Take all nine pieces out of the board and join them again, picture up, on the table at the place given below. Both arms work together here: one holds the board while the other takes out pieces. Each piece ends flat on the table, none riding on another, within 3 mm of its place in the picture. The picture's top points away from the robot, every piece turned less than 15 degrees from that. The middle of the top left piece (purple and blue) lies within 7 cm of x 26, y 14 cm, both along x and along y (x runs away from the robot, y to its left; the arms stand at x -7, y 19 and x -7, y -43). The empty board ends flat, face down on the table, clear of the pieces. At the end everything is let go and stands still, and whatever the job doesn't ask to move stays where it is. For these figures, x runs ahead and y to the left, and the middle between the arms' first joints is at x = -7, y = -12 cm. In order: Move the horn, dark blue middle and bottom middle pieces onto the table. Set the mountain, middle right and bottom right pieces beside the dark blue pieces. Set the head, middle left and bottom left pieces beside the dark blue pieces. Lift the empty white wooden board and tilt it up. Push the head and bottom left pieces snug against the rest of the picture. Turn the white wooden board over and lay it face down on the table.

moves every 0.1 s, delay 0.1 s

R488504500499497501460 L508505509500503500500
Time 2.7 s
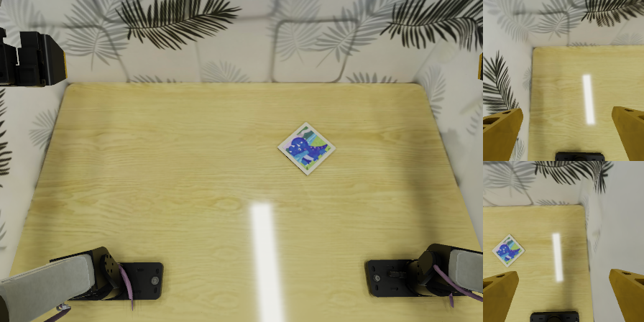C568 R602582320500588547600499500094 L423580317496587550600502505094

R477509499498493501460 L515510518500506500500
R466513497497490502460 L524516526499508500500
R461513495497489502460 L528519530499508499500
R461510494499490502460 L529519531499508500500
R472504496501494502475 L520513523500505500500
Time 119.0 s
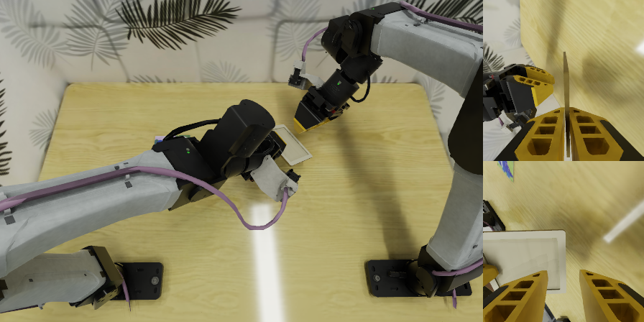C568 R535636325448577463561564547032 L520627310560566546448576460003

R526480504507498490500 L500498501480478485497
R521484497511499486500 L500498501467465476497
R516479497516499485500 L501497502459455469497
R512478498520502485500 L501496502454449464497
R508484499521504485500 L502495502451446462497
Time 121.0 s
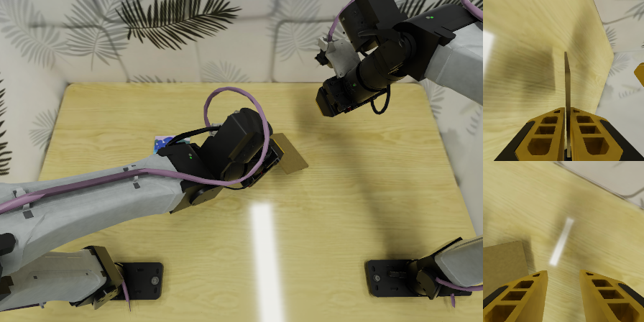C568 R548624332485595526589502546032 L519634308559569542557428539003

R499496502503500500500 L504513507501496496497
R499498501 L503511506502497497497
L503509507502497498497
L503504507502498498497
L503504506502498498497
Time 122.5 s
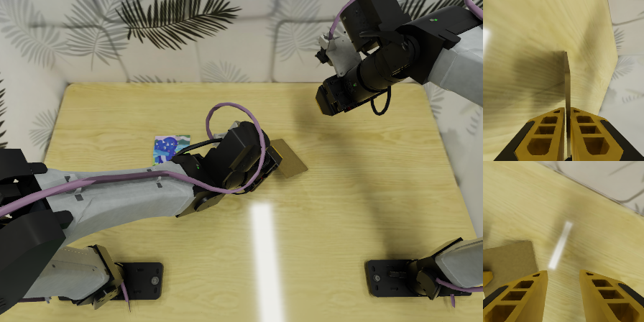C568 R548622333485594529589500546032 L520642308560567543553426541004

L499503502
L498503502
L497502502
L497502501
L498502500
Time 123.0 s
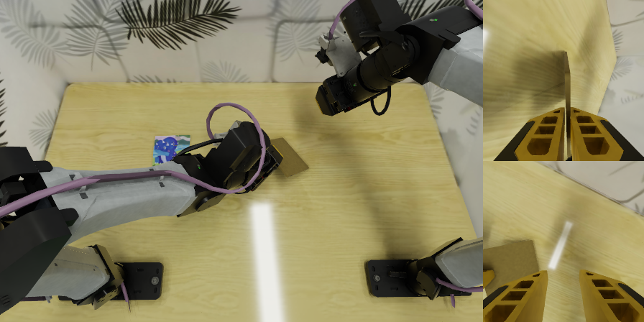C568 R548622333485594529589500546032 L521642309561566544552425541004

L498502500
L498502499
L499502499
L499502499
L499502499
L498502500
L499502499
L499502499
L499502499
L498502500
L498507499499500501523
L497513498499500501523
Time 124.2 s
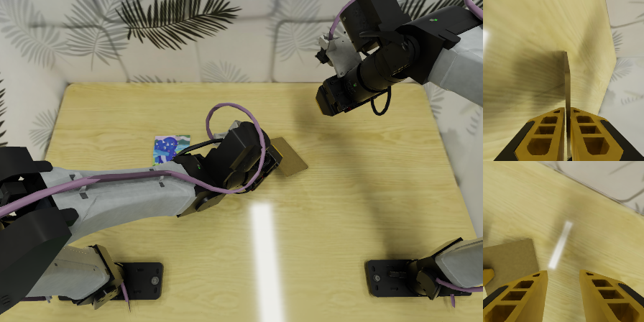C568 R548622333485595529589500546032 L520643309560566545552425541006

L494521495500500500516
L495519495
L497510496503500495500
L501500499505501493500
L498491497505501492500
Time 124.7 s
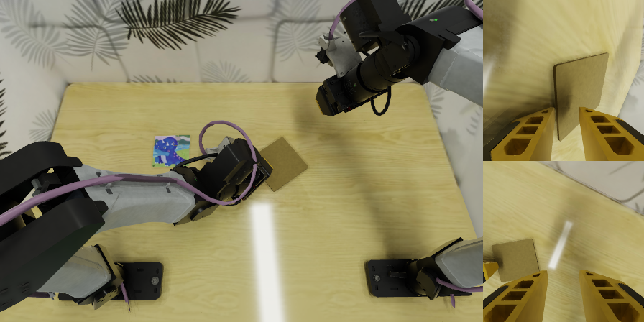C568 R548622333485595529589500546032 L514654305555572542557431545025

L490491492504501494500
L483486486503501496500
L480481483502501497500
L484467486502501497500
L491453491503501496500
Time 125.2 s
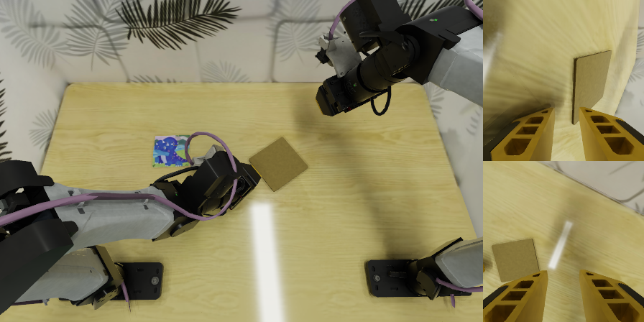C568 R548622333485595529589500546032 L507653299557570544555428543025

L496448495503501496500
L497452496
L500467499
L502479500
L503488501
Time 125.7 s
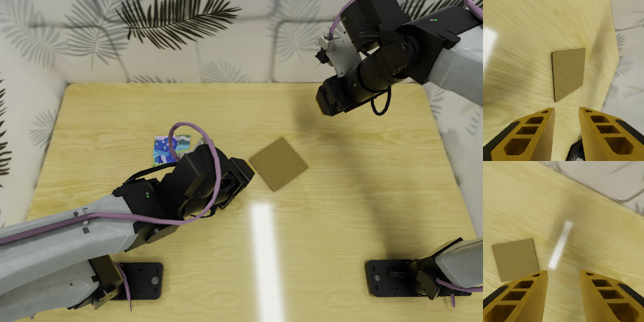C568 R548622333485595529589500546032 L504639297558568545553427542025

L505487502501501497500
L508483504503501496500
L509481505504501495500
L509481505504501494500
L507485504503501495500
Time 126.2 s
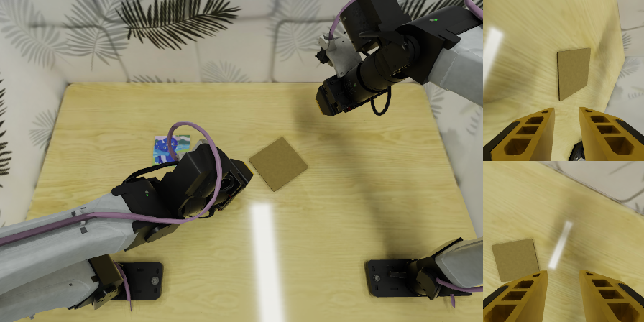C568 R548622333485595529589500546032 L503639297557570544555428543025

L505490502502501497500
L505494501
L503497500
L502499500
hold
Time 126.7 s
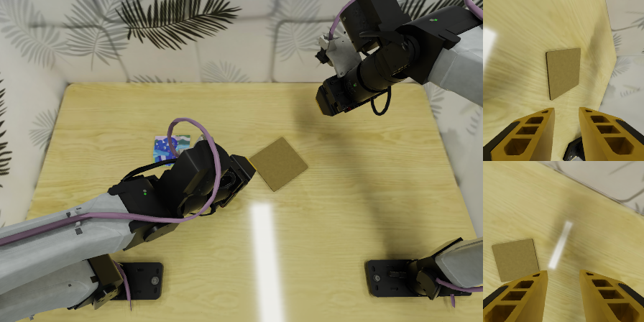C568 R548622333485595529589500546032 L505636298559567545552426542025

hold
hold
hold
hold
hold
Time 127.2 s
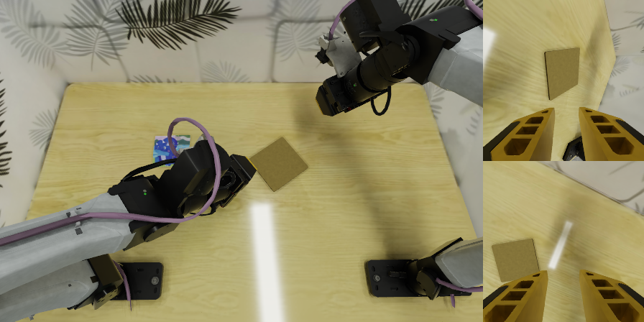C568 R548622333485595529589500546032 L505636298559567545552426541025

hold
hold
hold
hold
hold
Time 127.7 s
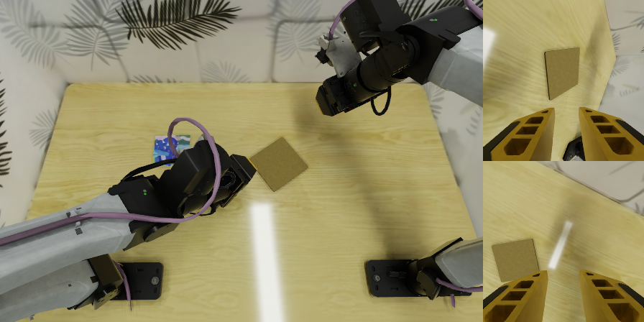C568 R548622333485595529589500546032 L505636298559567545552426541025

hold
hold
hold
hold
hold
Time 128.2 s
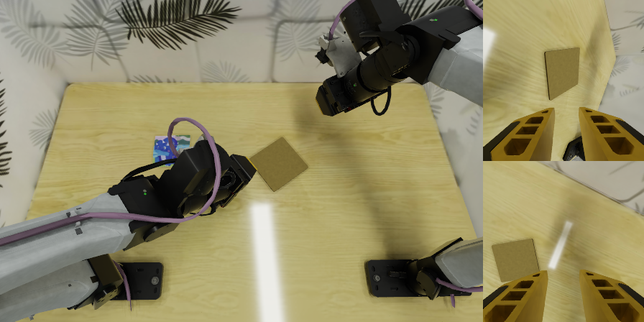C568 R548622333485595529589500546032 L505636298559567545552426541025

done
